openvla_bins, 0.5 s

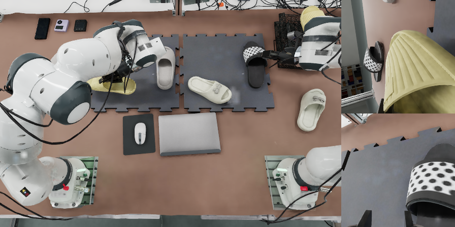R 451 -286 1001, -53 -25 81, 84 3 55, 41. L -335 -157 988, -86 40 31, 45 33 83, 4. Camera 1036, -2 -32 -95

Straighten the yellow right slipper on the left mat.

83 148 130 91 136 69 121 139 92 137 127 148 197 1
